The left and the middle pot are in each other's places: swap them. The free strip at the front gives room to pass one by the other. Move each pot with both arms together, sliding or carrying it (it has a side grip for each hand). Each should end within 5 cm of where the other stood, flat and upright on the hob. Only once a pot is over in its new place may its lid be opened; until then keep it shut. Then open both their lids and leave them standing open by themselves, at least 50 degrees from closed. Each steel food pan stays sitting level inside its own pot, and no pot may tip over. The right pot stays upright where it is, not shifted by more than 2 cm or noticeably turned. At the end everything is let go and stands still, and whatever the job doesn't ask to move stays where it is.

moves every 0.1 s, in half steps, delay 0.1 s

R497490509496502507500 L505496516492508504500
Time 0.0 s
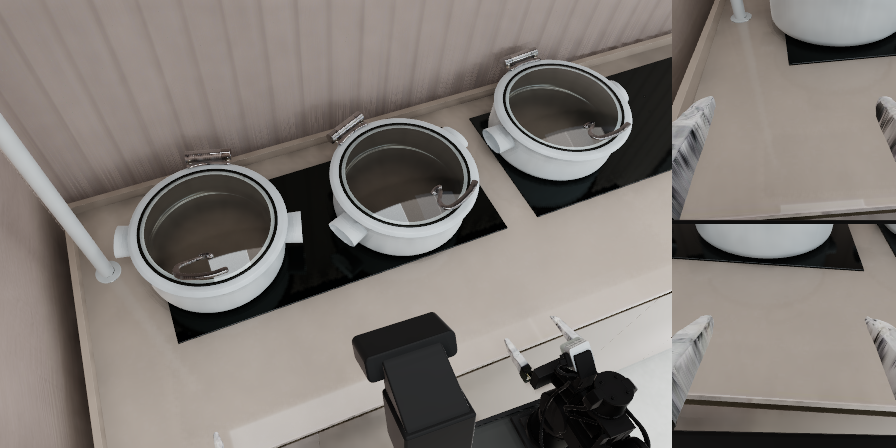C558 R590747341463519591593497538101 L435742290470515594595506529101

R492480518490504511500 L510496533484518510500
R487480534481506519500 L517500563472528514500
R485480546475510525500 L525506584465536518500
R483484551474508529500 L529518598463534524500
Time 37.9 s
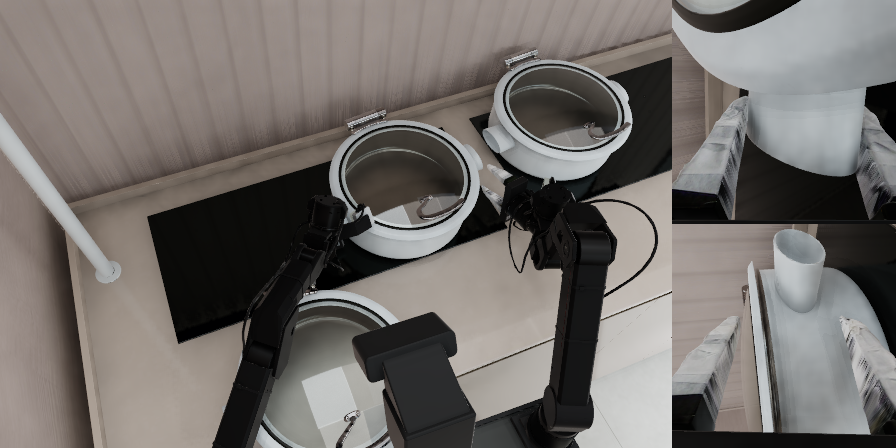C558 R587755435455520587509598483070 L495763418508557582533576444058

R453452381489512494520 L523506489496508499490
R448450384491506497514 L523504489496508499490
R455462382490500499514 L523502489496508499490
R456472378487494502508 L523502489496508499490
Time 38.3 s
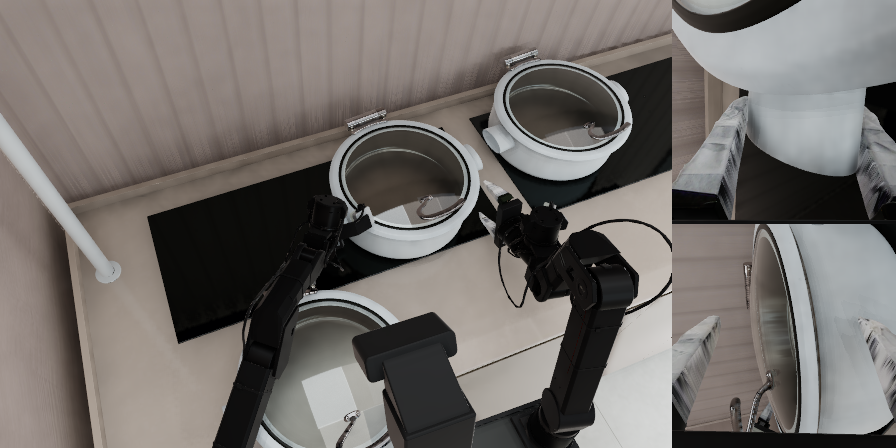C558 R579746413464527589512596476094 L495763418508557581533575443058

R452512385480490498505 L523504489496508499490
R442542395475486492500 L523506489496508499490
R443560431474488489500 L523506489496508499490
R451552465480490489500 L523504489496508499490
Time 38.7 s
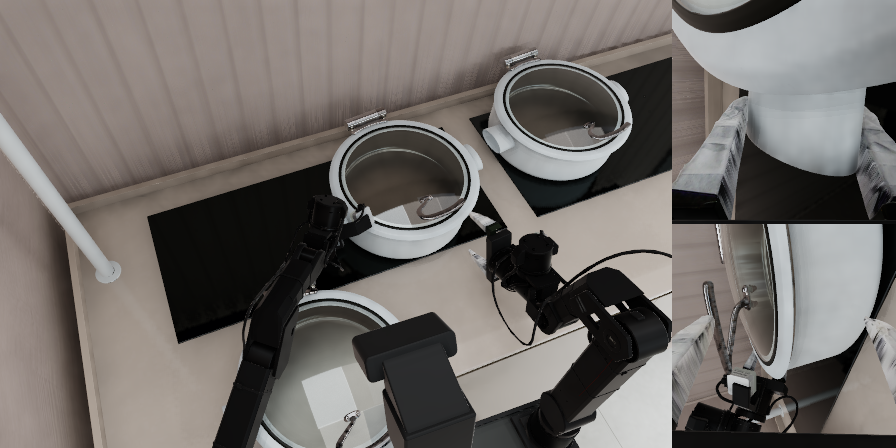C558 R569749392461540583518591464100 L495763418508557581533575443058

R470528490491494495500 L523502489497508497490
R488512498 L523502489496508499490
L523502489496508499490
L523502489496508499490
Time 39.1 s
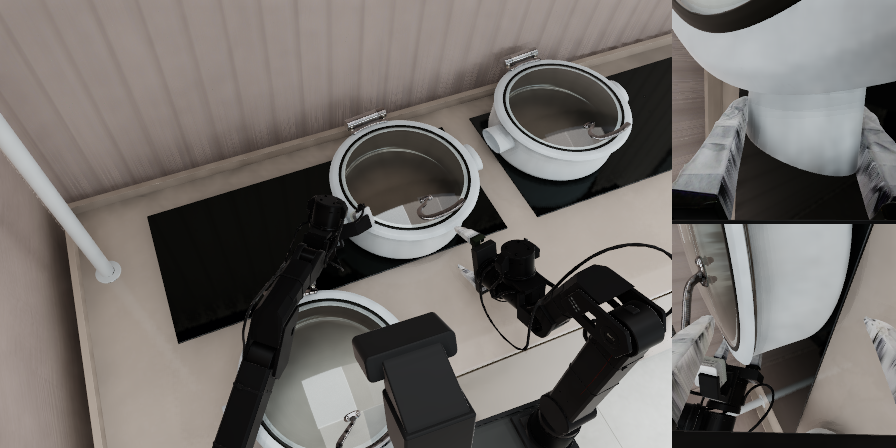C558 R564754390460547578522588459100 L495763418508557581533575443058

L523506489496508499490
L523506489496508499490
L523504489496508499490
L523502489496508499490
R492504512 L523502489496508499490
R485510527 L523506489496508499490
R475514542 L523506489496508499490
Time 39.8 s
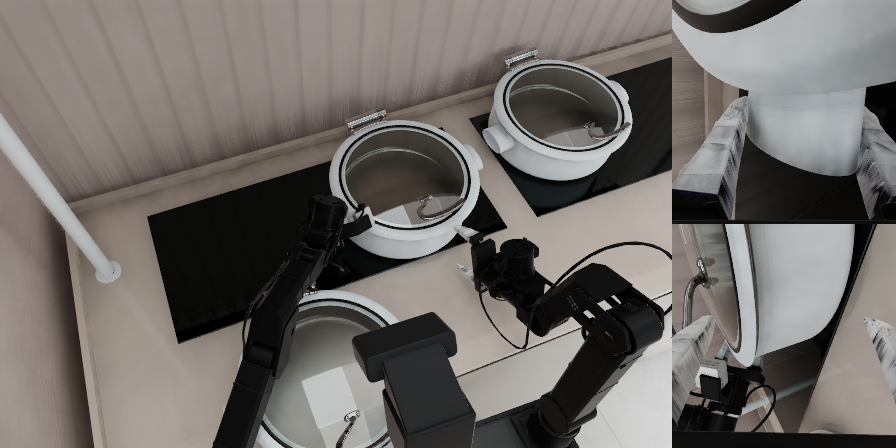C558 R564754391460547579522588459100 L495763418508558581533575443058

R473516550 L523504489496508499490
R477512543 L522502490497506497490
R484508530 L523502489496508499490
R491494514 L523506489496508499490
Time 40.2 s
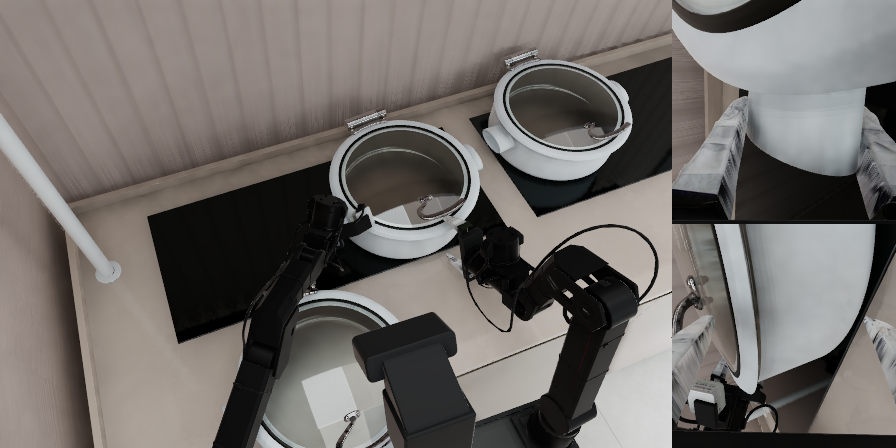C558 R560757398460547578522588458100 L495763418508558581533575443058

R496482505 L523506489496508499490
R496448507 L523504489496508499490
R491418514500502500500 L522502490496508499490
R487378527508502503500 L523502489496508499490
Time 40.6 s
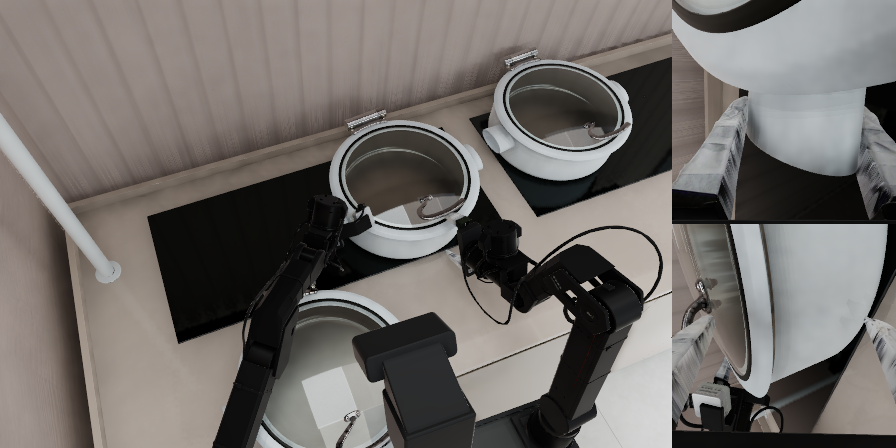C558 R559755400461551577524586455100 L495763418508558581533575443058

R479344544516500508500 L523506489496508499490
R467300567540500519485 L521504488496506499490
R457272580556498529486 L518504491
R452276575560496530475 L511506491497504503490
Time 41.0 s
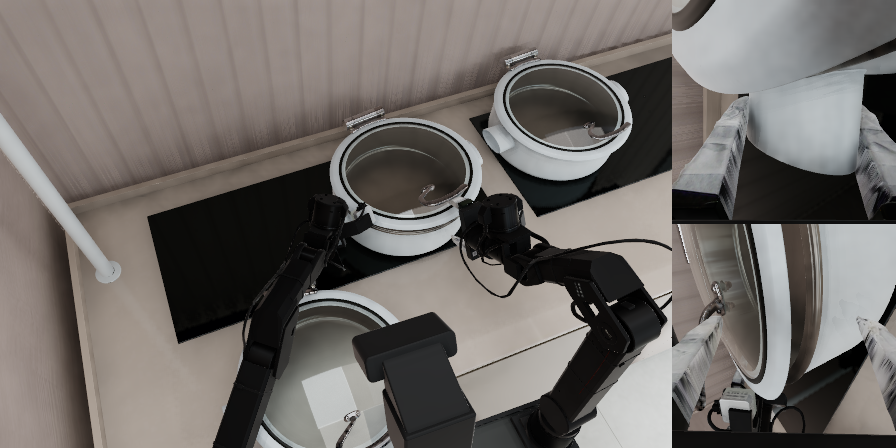C558 R560742404466557575525582449086 L497761418512557581535574443057

R451268572565494532483 L503514492497502508460
R454280563565494532480 L494522492495500509460
R455292555561494531489 L488528492492498510460
R465310537554494528495 L490526492492498504460
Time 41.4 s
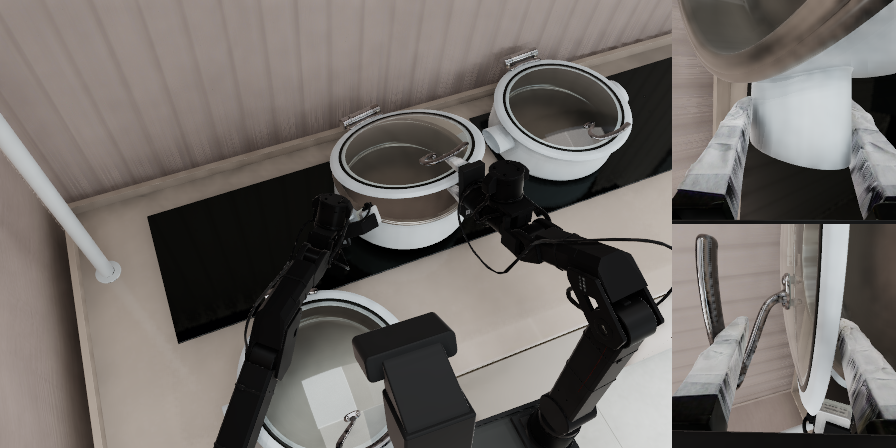C558 R554717417461532586515595471054 L500759418513555583533576444053

R472318522553494526500 L490526492491498501490
R477318520553494526500 L489524494493498502490
R479312520554496526500 L491520497495498503490
R480312523554498526510 L492514499
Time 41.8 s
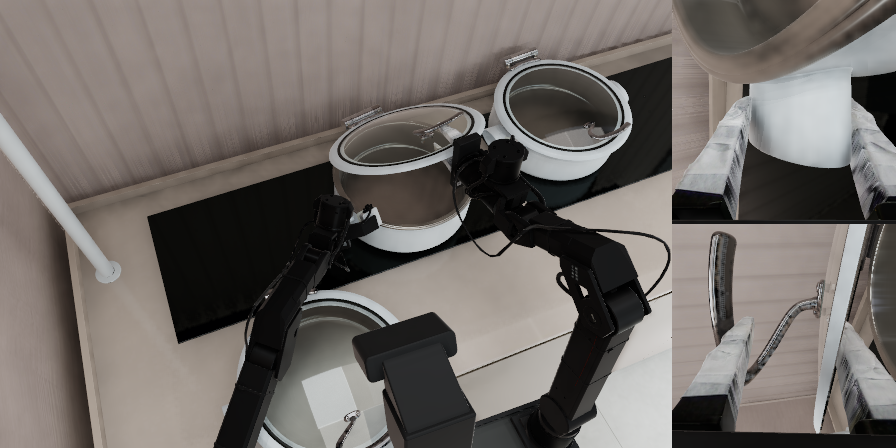C558 R549702425457516589507599486051 L500760417513556582532576443055

R482318523553498526509 L491514501
R483324526551498525517 L492512499
R483332526549498525511 L492512499
R486344525547500524514 L492510499
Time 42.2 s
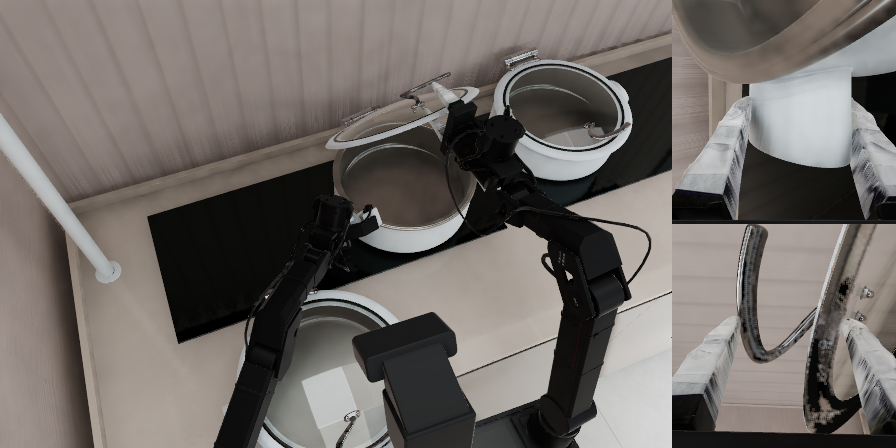C558 R544688432456499590500600501067 L500760417513556582532576443055

R488356523545500523509 L492510499
R492370518542500520511 L492510499
R495382515540500519506 L492510499
R497394509536502518500 L492510499
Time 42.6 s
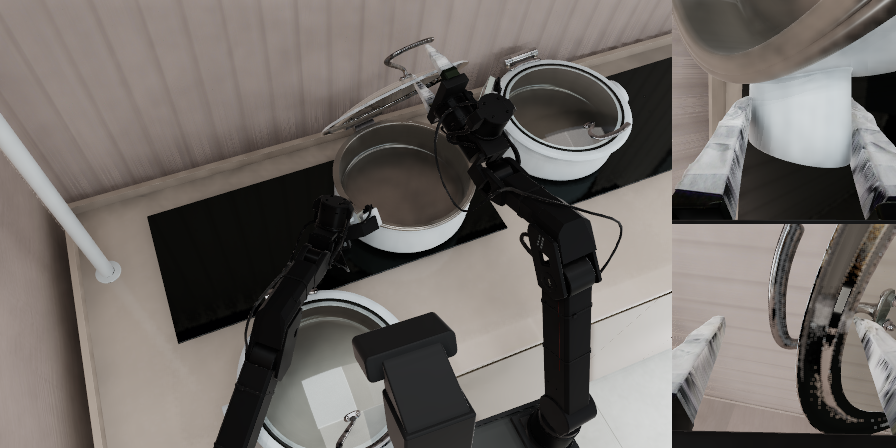C558 R539675443456480587492598518088 L500760417513556582532576443055

R497404508532502517500 L492510499
R504412501529502514500 L492510499
R508418496527502513500 L492510499
R501464496513500506512 L491510501
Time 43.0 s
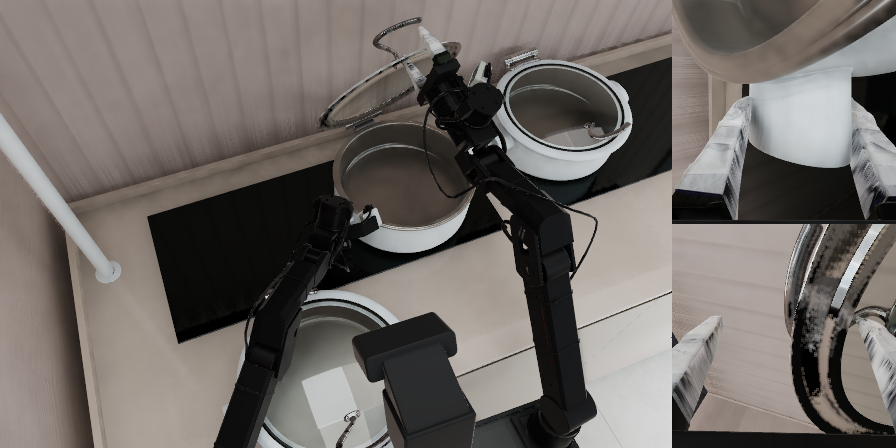C558 R535670449457471585487596526089 L500760417513556582532576443055

R496510501498498499512 L494510500
R504528489497498497507 L494510500
R508544482 L496508501
R518548464 L497504501
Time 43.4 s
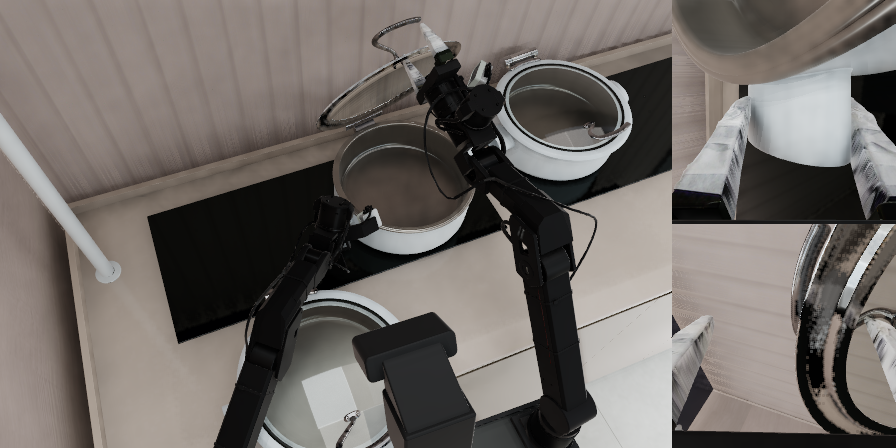C558 R535669448457468584486595528100 L500761417513557581532575442056

R526544452
R521520463
R513498481
R505498497
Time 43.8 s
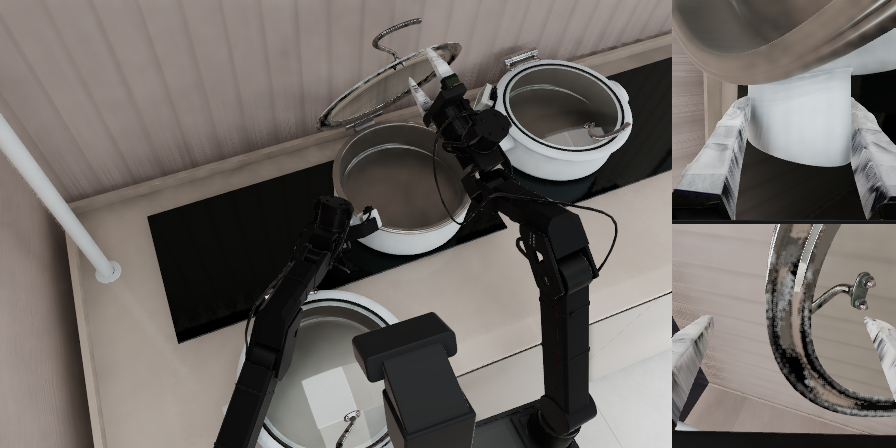C558 R539676440456469585486595527100 L500762416512557581532575442056

R501506503
R501504503
L497500503
L497500503
hold
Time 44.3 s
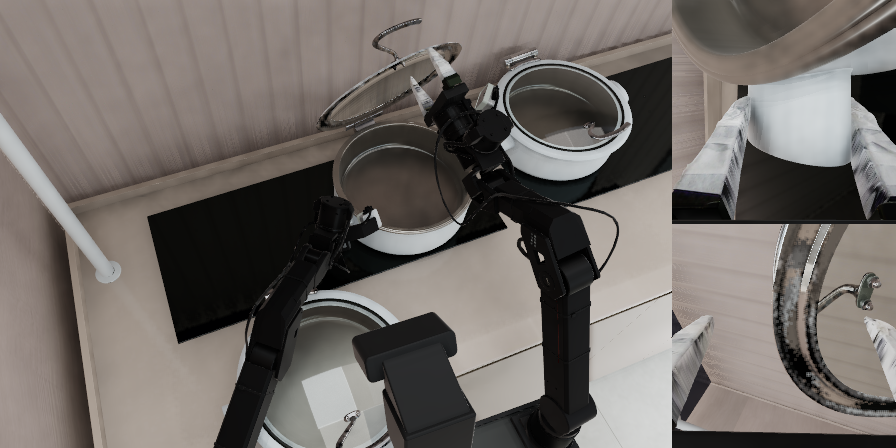C558 R539676440456469585486595528100 L500762416512557581532575442056

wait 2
L497500503501500498525
L497500503501500498525
L497500503502500501521
L494488511506498500500
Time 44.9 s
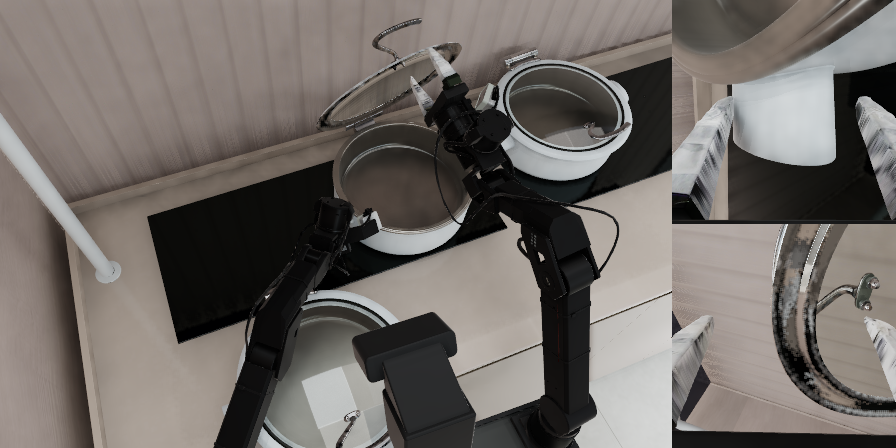C558 R539676440456469585486595527100 L500764415514560579531573439079

L494484511506498500500
L496484511506498500500
L496484511506498500500
R510506482 L493470496507498498500
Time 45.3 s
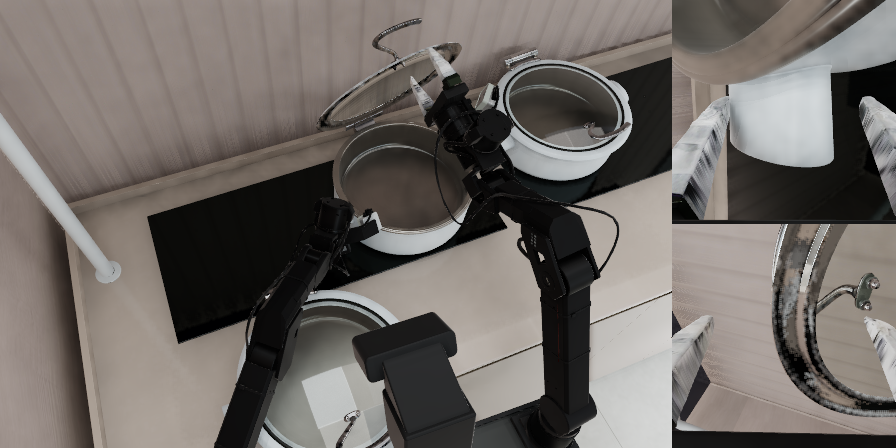C558 R539676440456469585486595527100 L500764415513560579531573439081

R518512464 L492456480507498498500
R526526435492502499500 L461436458501502498500
R528534415486500498500 L434418445497504495500
R516548408472500491500 L390416462495506490500
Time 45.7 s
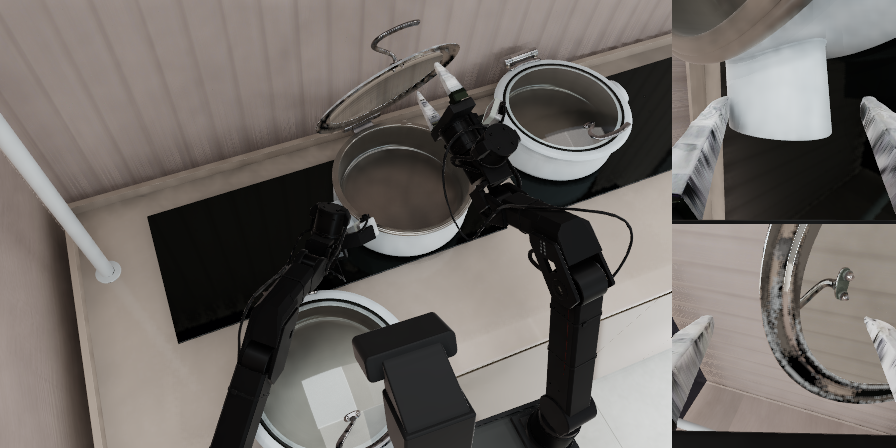C558 R542680435457472586488596525100 L499764411514562578531572437082

R500560411460498487500 L357418487494506487500
R492564415457498484500 L345402504501502484500
R495564420459498482500 L345388504506500483500
R495562418461496483500 L363382476508498490500
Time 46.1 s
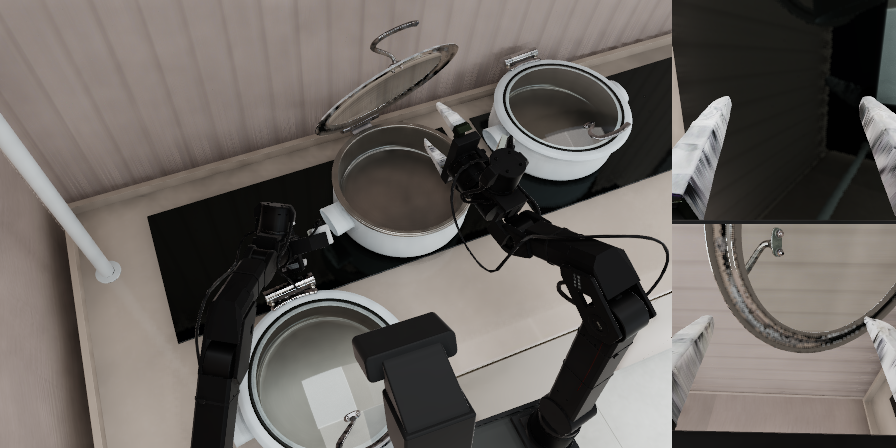C558 R544693417456501590498600498100 L476764399527576559529552420081

R498562417461496483500 L377384453506494496500
R500562416461496483500 L404384426506494500506
R500562416461496483500 L426386410505494504506
R498562415461496483500 L445394400506496508507
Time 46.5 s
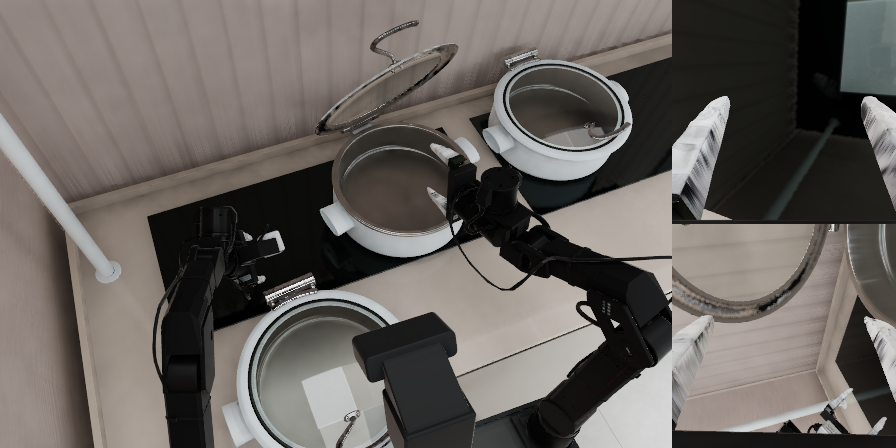C558 R545707402457531585511595470100 L456757383528583547533538413085

R497562415461496483500 L454396396508496509500
R497560415463496484500 L457406393510496508506
R498558415465496484500 L457414393511496506500
R499560413466496482500 L460422392513496500506
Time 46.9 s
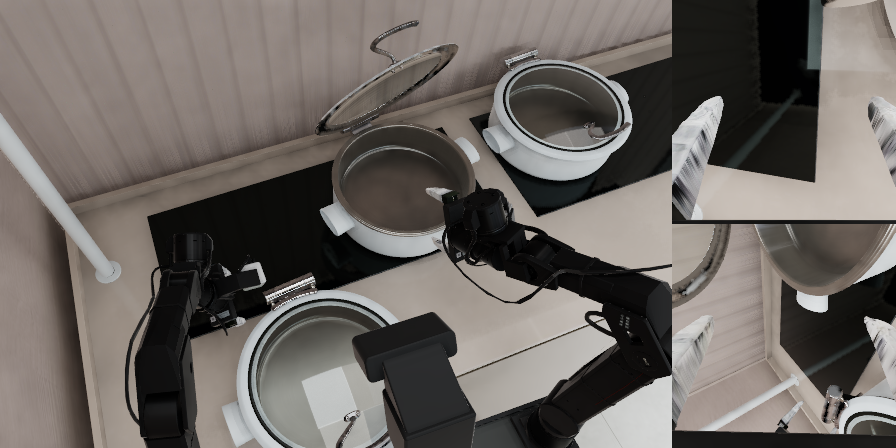C558 R545719388461556573521583448100 L450752361526589536533527410091

R499560413465496480500 L462428393512494496500
R499562413465496478500 L462440391511492497500
R498562415465496478500 L462450391511492499500
R498564415463496477500 L469466391506490502500
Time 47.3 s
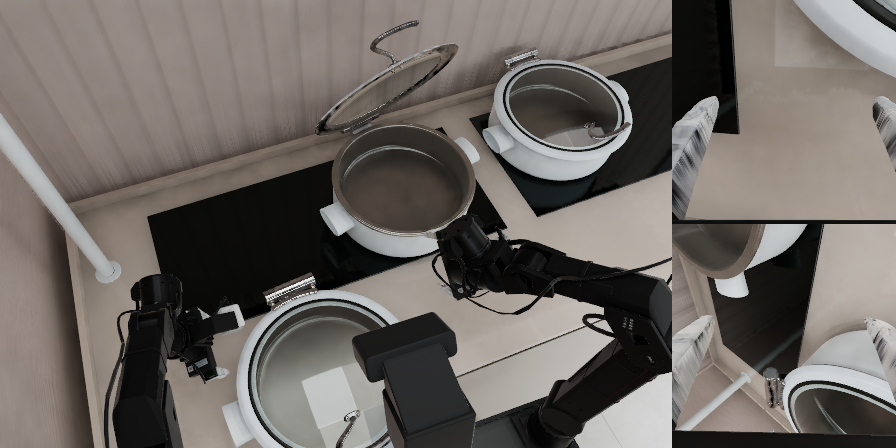C558 R546734369470579553532561427100 L444748331531591526537513408097

R498562415461496477500 L472480392503490505500
R493566418461498477500 L488500397498492506500
R490570423462498475500 L499516401496492507500
R483564444469498479500 L509528442501496509500
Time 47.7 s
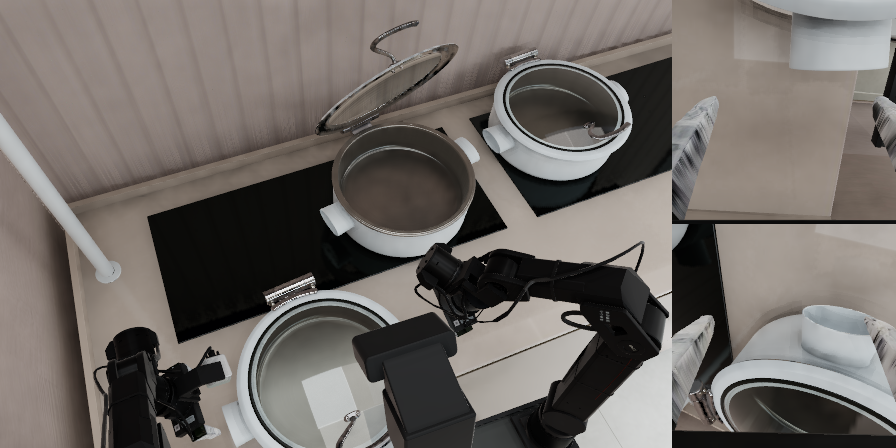C558 R546747353484594529539533414100 L443751305535593513542497409097

R480556464477498486500 L513536481509500511500
R487528483489498494500 L502518513517504512500
R494508494 L494500523520506511500
R496498499 L487488534523504512500
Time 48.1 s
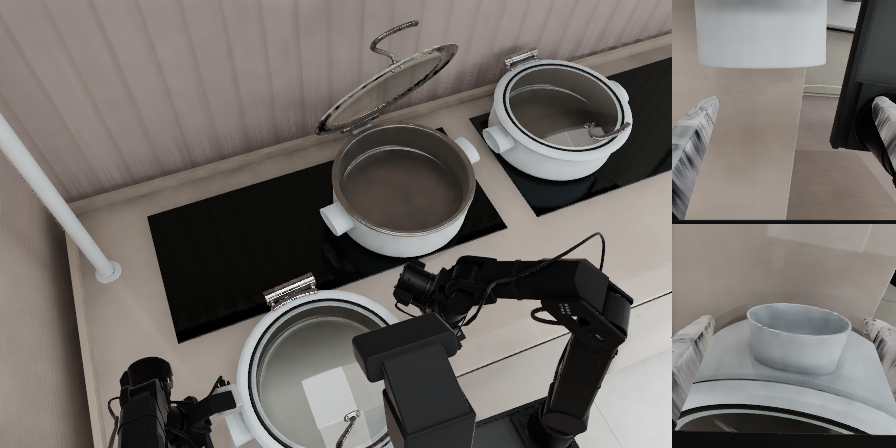C558 R544756346493598516543517411100 L447758295535593505544488411097

L484486535523502512500
L484486535522502511500
L484486535522502511500
L490490524516502508500
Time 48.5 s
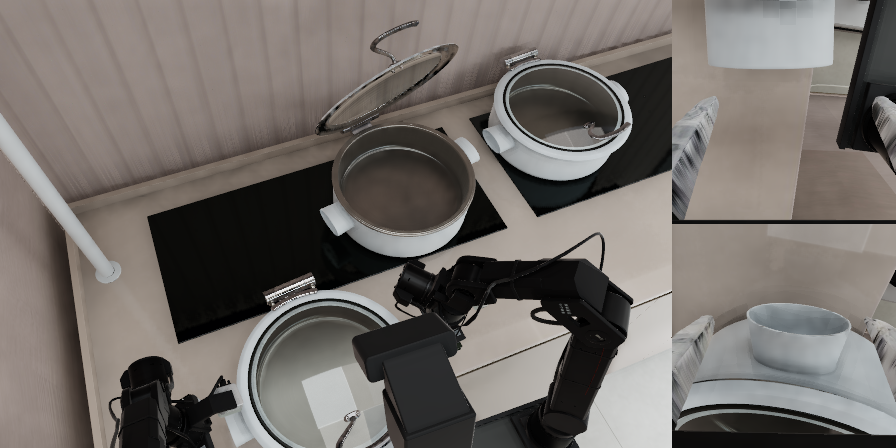C558 R544756346493598516543517411100 L447758296534594508544492410097

L492492516511502504500
L495496509506500502500
L498498506
L499498504
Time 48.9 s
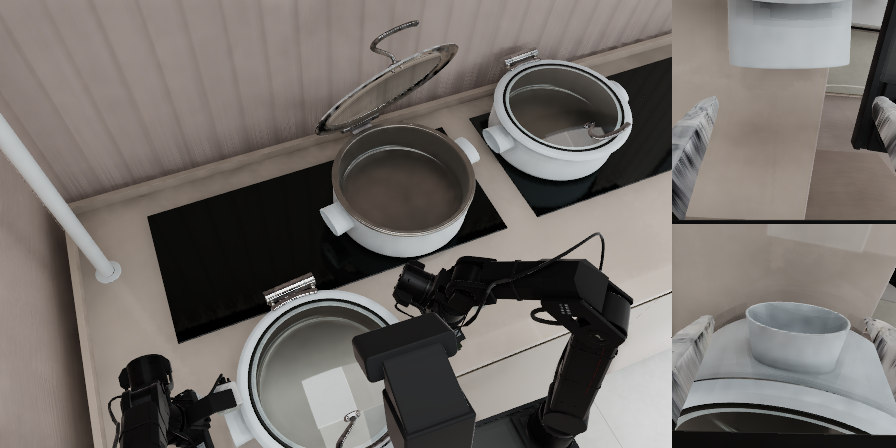C558 R544756346493598516543517411100 L446757299531594513543498410097

hold
hold
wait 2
R487522494487498515500 L513522506
R475542487471496530500 L523544512
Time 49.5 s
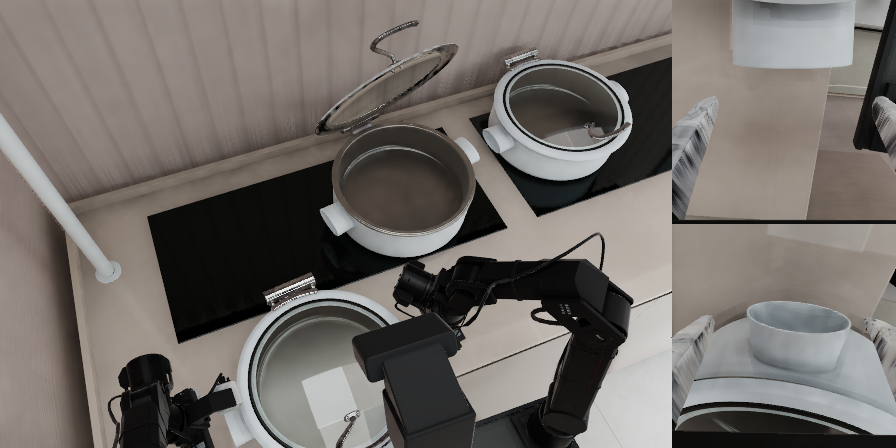C558 R543756346493598516543518411100 L446757299531594514543499410097

R475566486458496539500 L541566511
R473578485451496545500 L547578509496506501500
R484566491462500532500 L540564505496508499500
R499552496476502515500 L530546497494508498500
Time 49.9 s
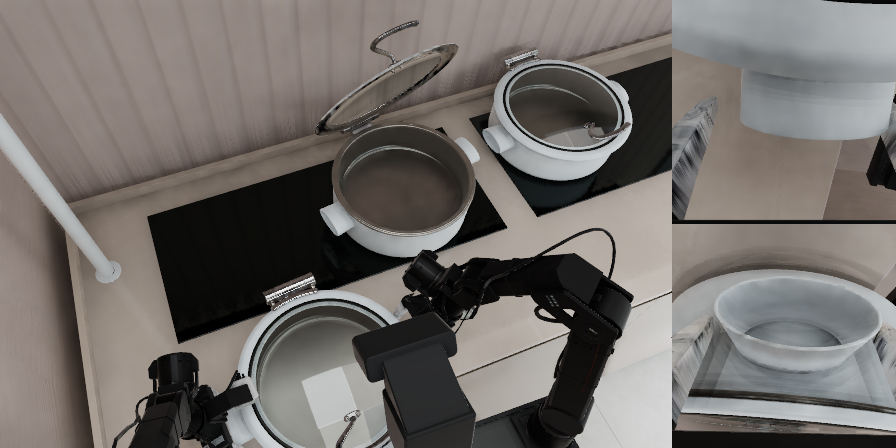C558 R534765342462592488544507411100 L450766304529594518546503411097

R501524496489500507460 L516524495494504498460
R506510500498502499460 L507512492496504501460
R506504502501500498460 L501504496497502501460
R504502501501500498460 L499502502499500502460
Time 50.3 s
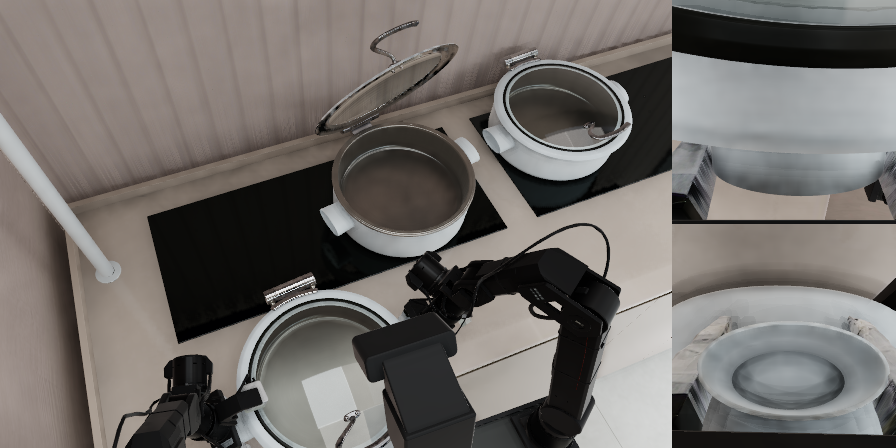C558 R534771341456587479543500410078 L454771304531594515543500410078

R504502501501500498460 L500504500499500502460
R504502501501500498460 L501504498499502502460
R504502501
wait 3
R492486504503500505490 L501492509504502499490
R483472507505500510490 L505482516509502499490
R473456510508500515490 L508470521511502497490
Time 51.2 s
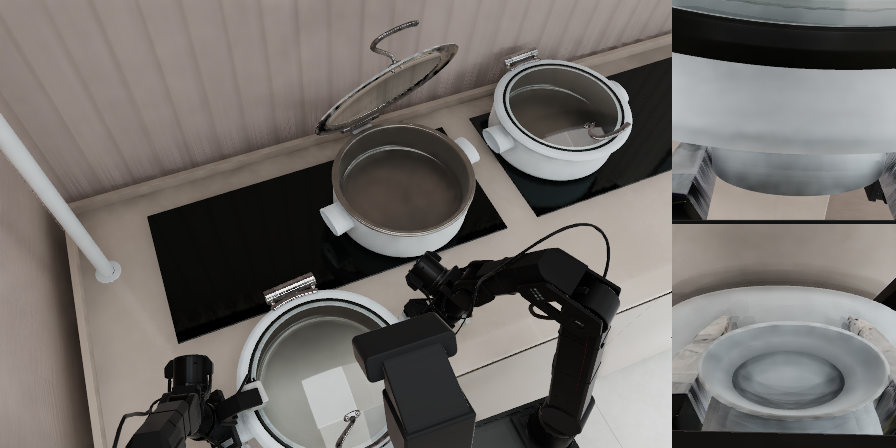C558 R534771341456587479543500410078 L454771304531594515543500410079

R465438512510498522490 L510458528518502497490
R454430518511498525490 L502456539520502498490
R444424530513500530490 L494456551521504499490
R429428542513502530490 L475462570521506499490
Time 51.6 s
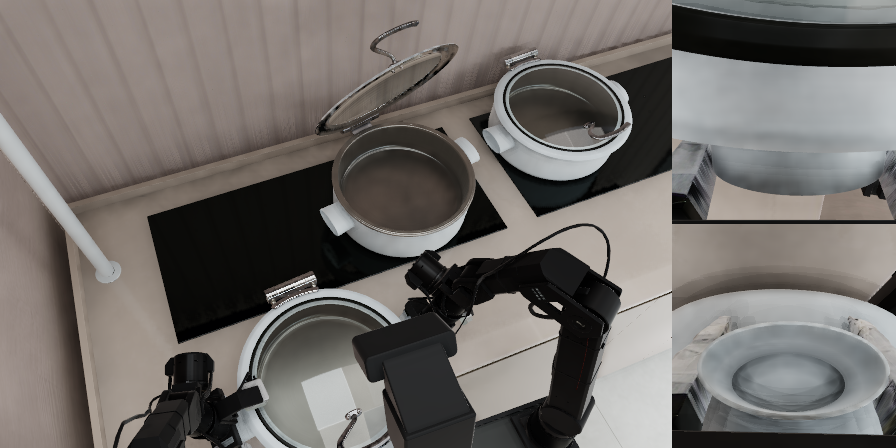C558 R534769342458588480543500410078 L454768304531594514544500410079

R421434548510504528490 L461470580520508498490
R407438560508506528490 L443478595516510497490
R400438566508508528490 L434480605513510498490
R395432571510508528490 L428480609511508497490
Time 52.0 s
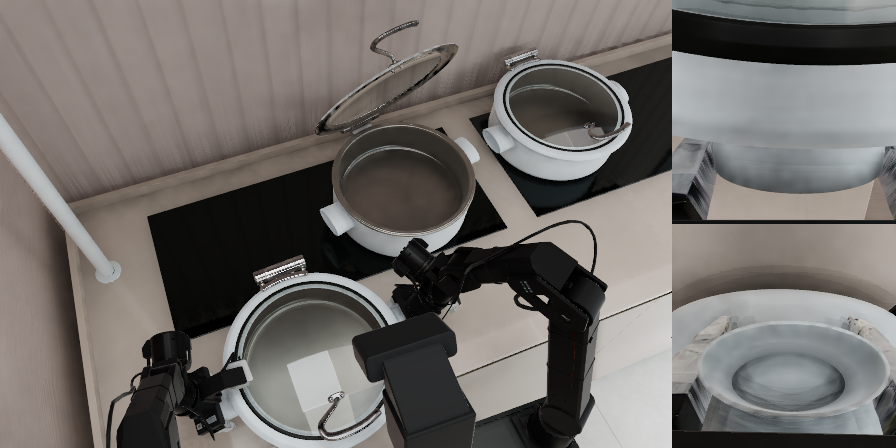C558 R526768349456588483540502408078 L445766315531594516539503408079

R394424572511508529490 L428478609511508497490
R397420569511508529490 L430478603509508497490
R400418568511508529490 L433478602509508497490
R402416567511506529490 L438480598509508497490
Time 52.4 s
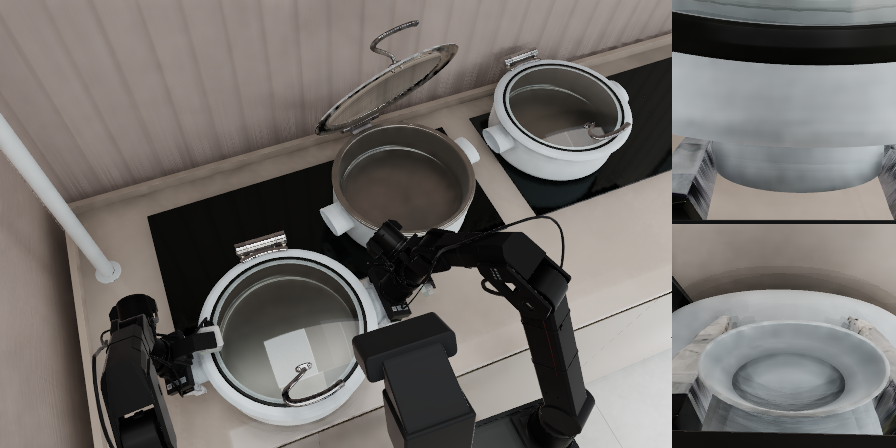C558 R516768359455588485535502406078 L433765329531594515533504406079

R405414565513506530490 L439478596509506497490
R408410562513506530490 L443476589511506497490
R409408558513506530490 L447476586511506497490
R421404548513504532490 L460474571511504497490
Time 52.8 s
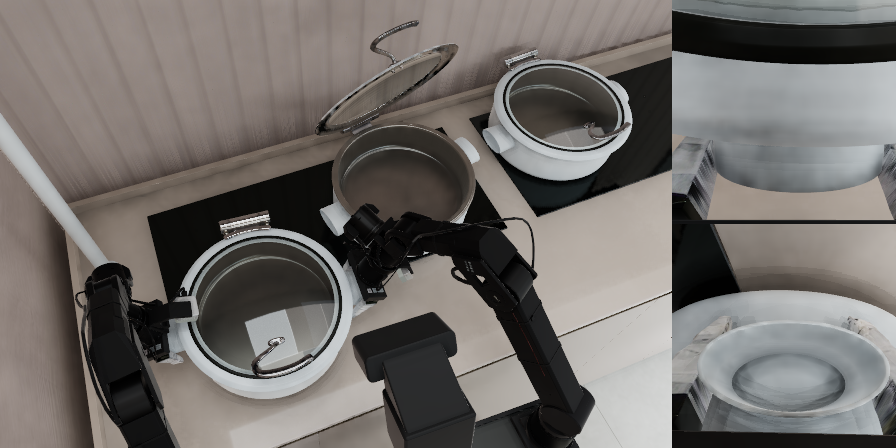C558 R503768370454588488529502404078 L419765345531594512527503404079

R430404540515504532490 L470474560511504497490
R449414527512502527490 L482482541508502496490
R460424518509500524490 L489488528506502496490
R476448509507500517490 L496500513503500499490
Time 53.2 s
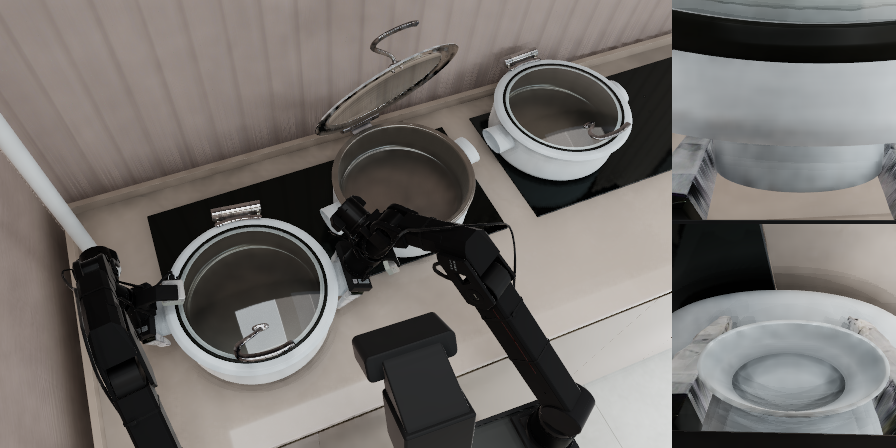C558 R498769375454588489525501403078 L413766353532594511524503403079

R486466504503500511490 L497508503500498500490
R497482501503500505490 L497506497497498501490
R508500496498500499490 L496508492494498500490
R504496493 L498504493
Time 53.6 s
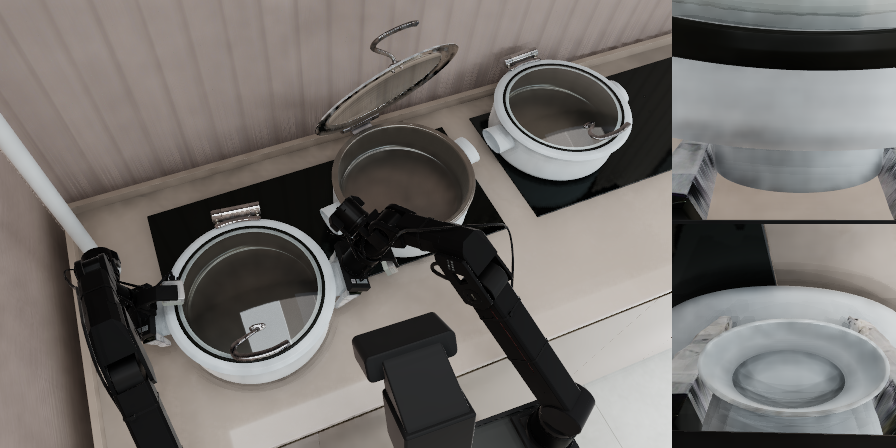C558 R497770375453588489524501403078 L412770354533594510523502403079

R502494494 L499502491
R501494496 L499502491
R501494496 L499502491
R501492496 L499502491
R502494494 L499502491
R502494494 L498502493
R501494496 L498502493
R501494496500498500517 L498502493496498501516
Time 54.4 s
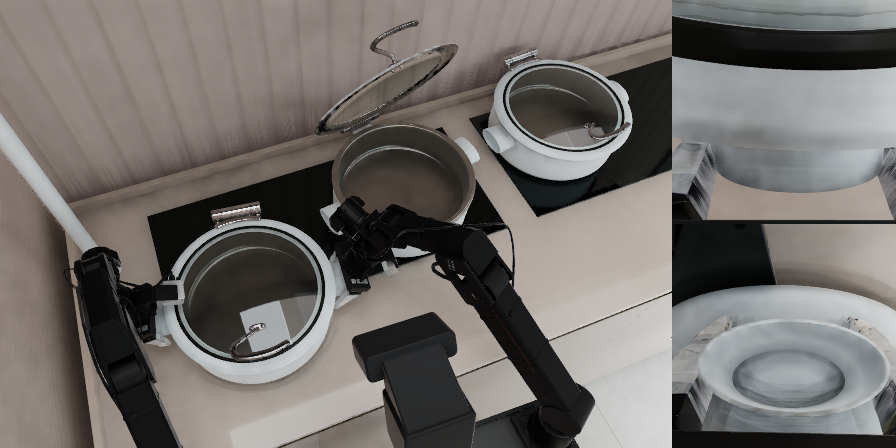C558 R497770375453588489524501403078 L412770354533594509523502403079

R501494496500498500517 L498500493497498501516
R501494496498500499514 L499500496500500500513
R493500502 L503498509506502500500
R494504500 L503498511506502500500
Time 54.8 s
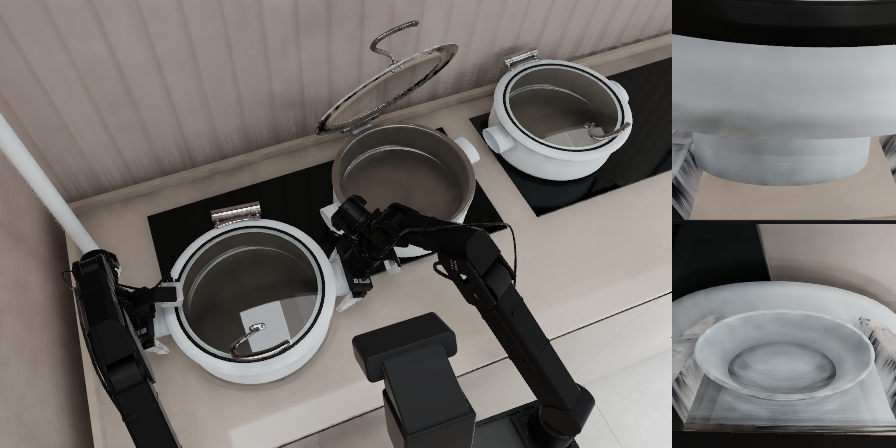C558 R498768374454588488525501403093 L411770352532594506526498403093

R496506499 L504498508
R498504499 L503500505
R501502509524502497500 L503502509509502503500
R503502518546502494500 L501502515518502508500
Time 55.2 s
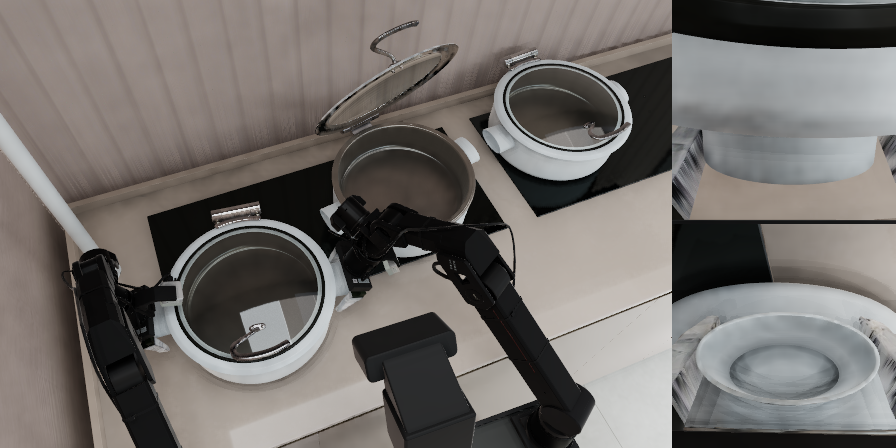C558 R498769376454588492524504403093 L411770353532594509526501403093

R504488506563502493500 L503494511526502511500
R502478501574504493500 L504482508532500513500
R506478494576510493489 L503474503535500514500
R506482489576512493489 L504470501535500514500
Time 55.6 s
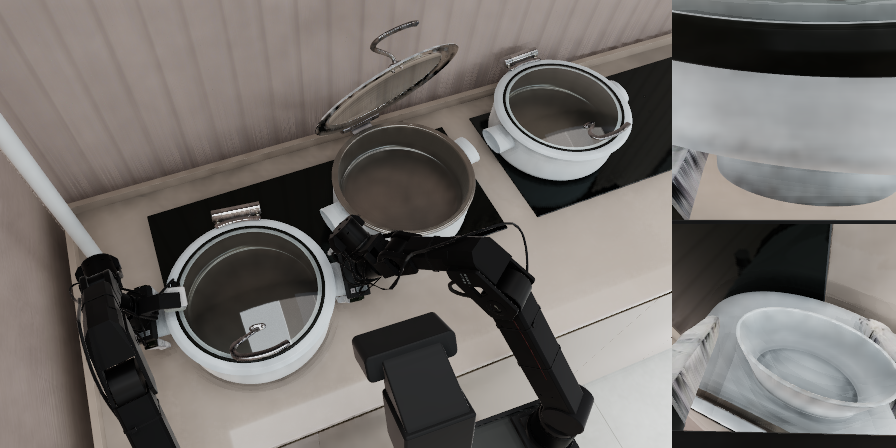C558 R499766381459584537520547414091 L411771356525593525524519405093

R509488486575516495483 L503470499535498514500
R509488484574518499488 L503470499535496514500
R511492480573520501484 L502472494535496514494
R511496480572524505489 L502474494535496514494
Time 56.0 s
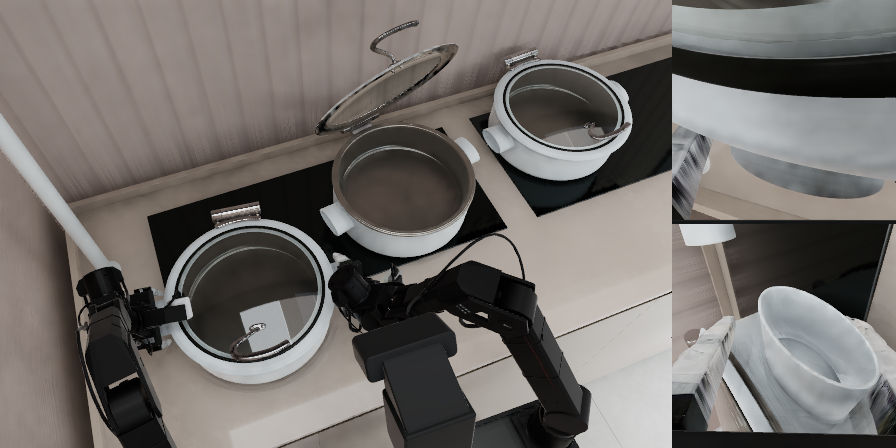C558 R500762380470552580512586450071 L411768358517587547521543412092

R508502482559520507491 L501480492526496511494
R510504482550518508500 L501484492521498507500
R509506486532512506500 L501490496513498504500
R506510489516508503500 L500496494
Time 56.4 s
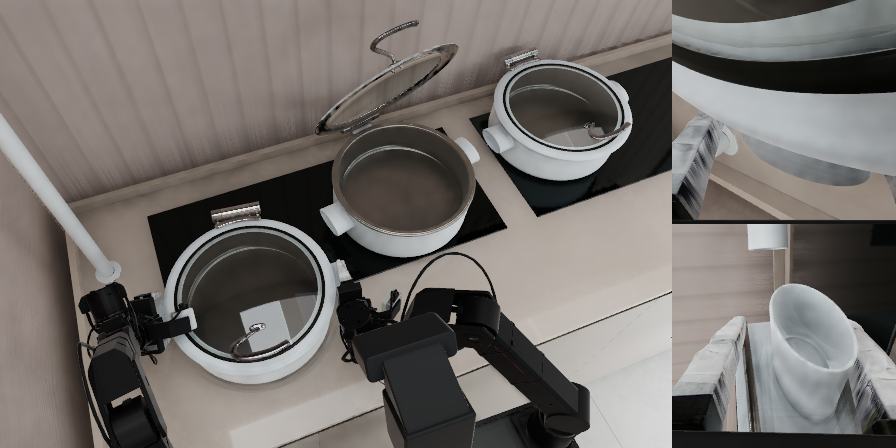C558 R502760379479519596505598482060 L411765357510578561519559422085

R502506494506502502460 L499498497502500501460
R499498496502500501460 L498498499500500500460
R501498498500500500460 L498498499500498500460
R499496497500500500460 L498500499500498500460
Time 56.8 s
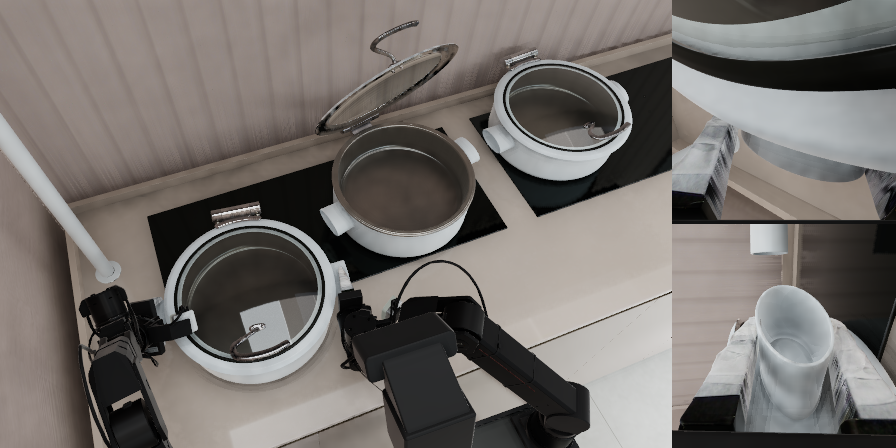C558 R502762378481514597504599486041 L412764357510577562519560422067

R499496497500500500460 L498500499500500500460
R501496498499500502460 L498500499500500500460
R487498508 L484500510
R472496520 L472498522
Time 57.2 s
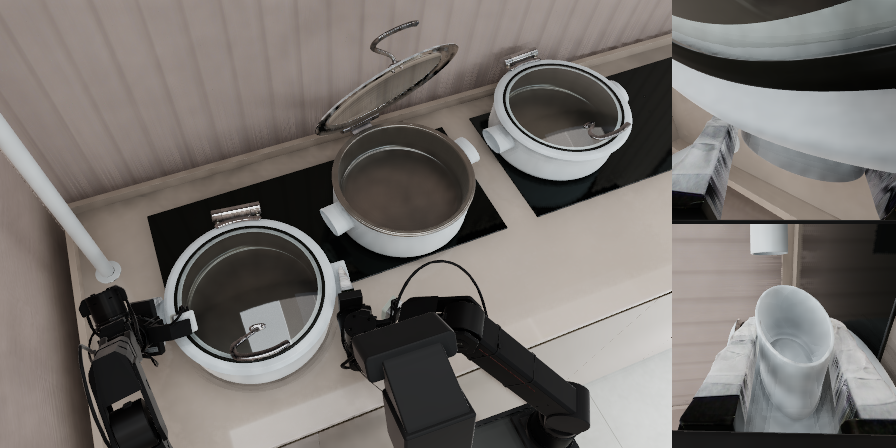C558 R502762378482514597504599486042 L412764357510577562519560422067

R452498543 L451500539
R434496558501494503490 L439502551499496502490
R430496578501494503490 L433504569
R431496587501494503490 L436504580500496500490
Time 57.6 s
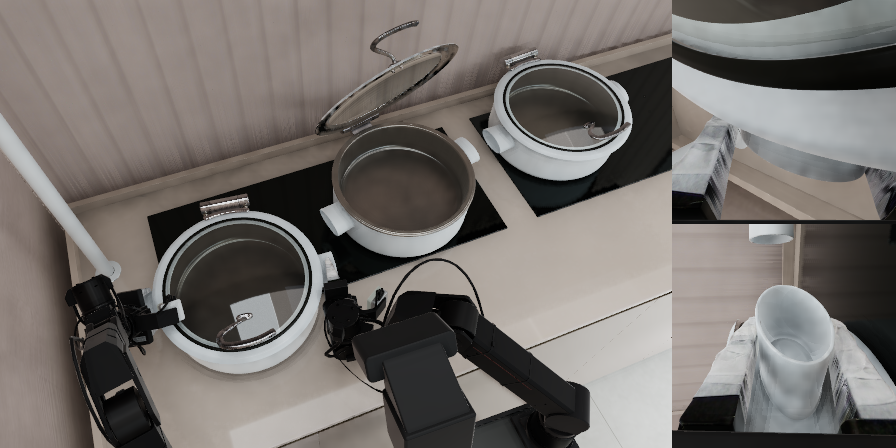C558 R494762385482515597504599486042 L404764363510578562520559422067

R440496598501494503490 L443504589
R449496603501494503490 L452506594502496501490
R467496599 L466506590
R480498592501496503490 L481506584504498501490
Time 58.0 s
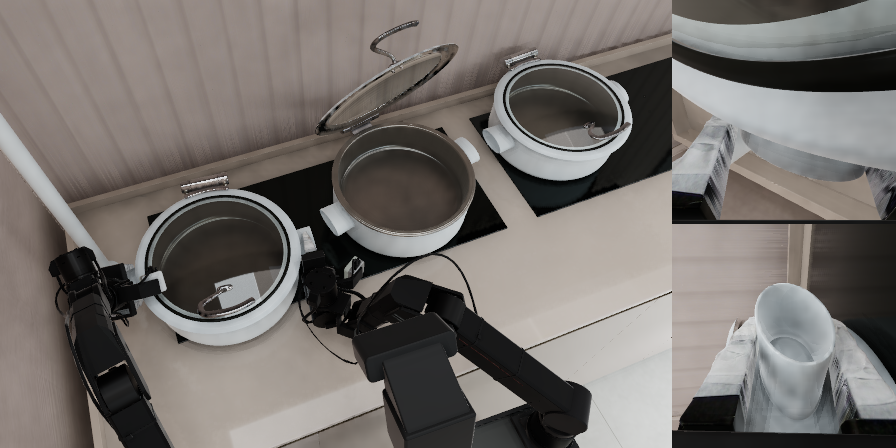C558 R483762399478514597505599486042 L394765375509579561523558422068

R494496570 L493506565
R502498551 L498504550
R505496529 L503504528
R506496519 L505504516
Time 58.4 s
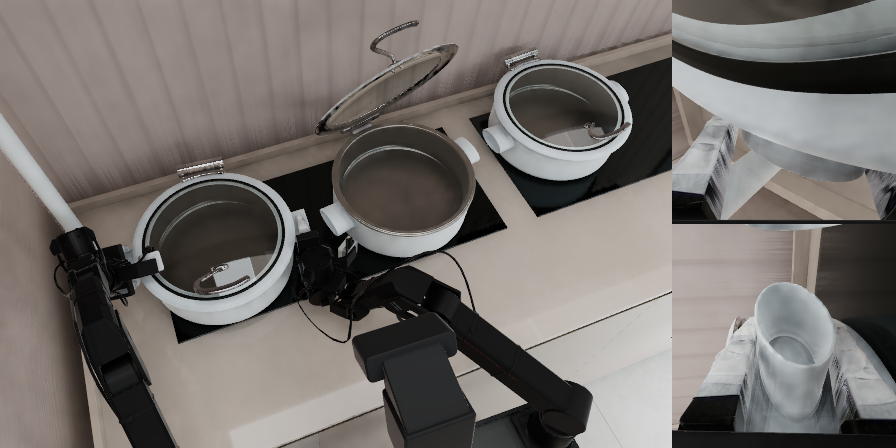C558 R480762411476514596504599487042 L390764387507578562524559423067

R508496515 L505504510
R508496515 L505500510
R508496515 L505500510
R508496513 L505500510
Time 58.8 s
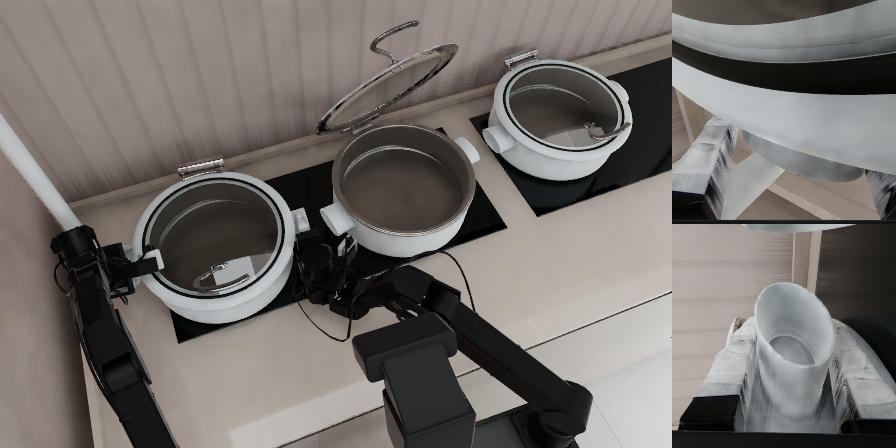C558 R479762412476514596504599487042 L390764387507578562524559423067

R506498513 L506500508
R507498511 L506500508
R506498508 L506500506
R504498506 L504500506
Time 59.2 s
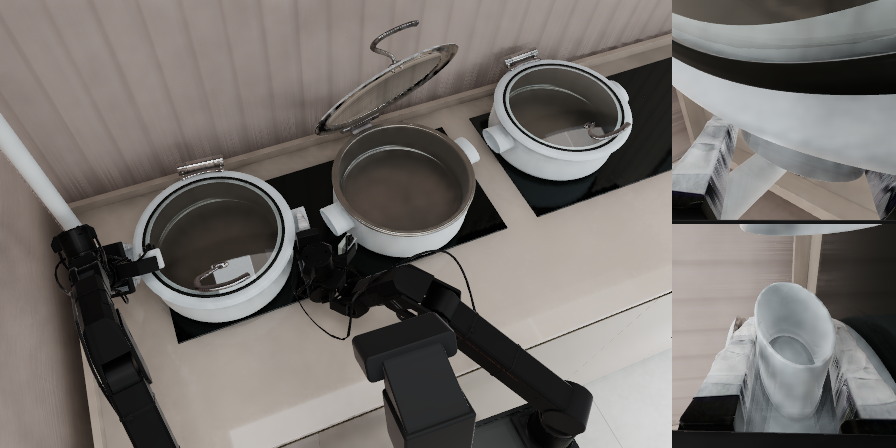C558 R479762413475514596505599487042 L390764388507578562524559423067

R505498504 L504500506
R505498504 L504500506502500501521
R505498504 L503500503500500500521
R503498503 L504500501500500500517
